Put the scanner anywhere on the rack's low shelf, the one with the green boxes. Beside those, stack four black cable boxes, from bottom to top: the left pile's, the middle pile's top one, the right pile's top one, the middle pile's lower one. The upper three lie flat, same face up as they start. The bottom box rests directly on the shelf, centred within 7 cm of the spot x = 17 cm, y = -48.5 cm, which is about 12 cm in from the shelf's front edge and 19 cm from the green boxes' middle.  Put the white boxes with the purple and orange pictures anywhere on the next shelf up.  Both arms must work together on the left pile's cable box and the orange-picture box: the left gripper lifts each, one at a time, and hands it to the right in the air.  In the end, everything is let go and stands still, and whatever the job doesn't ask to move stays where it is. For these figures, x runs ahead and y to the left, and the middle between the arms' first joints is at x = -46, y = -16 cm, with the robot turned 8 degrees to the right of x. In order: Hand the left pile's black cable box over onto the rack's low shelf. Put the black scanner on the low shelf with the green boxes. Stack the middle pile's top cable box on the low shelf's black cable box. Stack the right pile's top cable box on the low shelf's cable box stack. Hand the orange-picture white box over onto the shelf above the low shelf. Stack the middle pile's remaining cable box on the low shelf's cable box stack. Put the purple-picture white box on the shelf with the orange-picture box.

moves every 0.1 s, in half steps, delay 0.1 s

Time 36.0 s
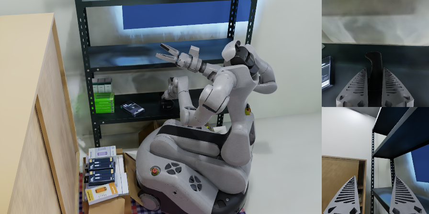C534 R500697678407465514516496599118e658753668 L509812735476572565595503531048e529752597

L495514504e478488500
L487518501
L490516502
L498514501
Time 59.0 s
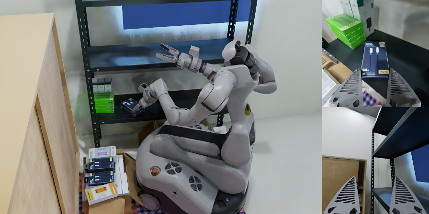C534 R500697678407465514516496599118e658753668 L460816709456578545569497572088e515748590

hold
hold
hold
hold
hold
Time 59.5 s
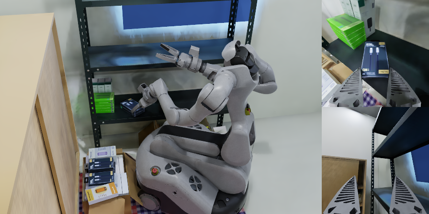C534 R500697678407465514516496599118e658753668 L460816709456578545569497572088e515747590

hold
L501500502500498500524
L501500502500498500524
L503500501500500500521
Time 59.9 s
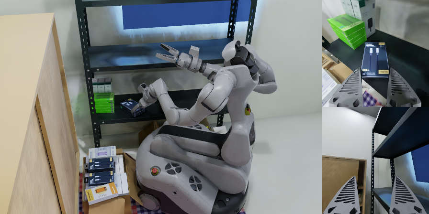C534 R500697678407465514516496599118e658753668 L460816709455577545568497573107e515747590

hold
hold
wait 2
L513486489501500502500
L523468476504500505500
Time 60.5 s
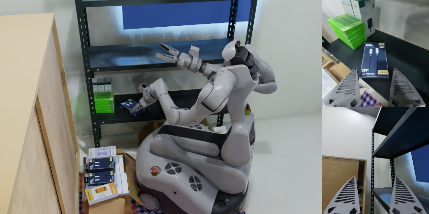C534 R500697678407465514516496599118e658753668 L460815709455577545568498573110e516749588

L519470460506498504500
L507480446506494504500
L487496434503488503500
L478506431501486502500
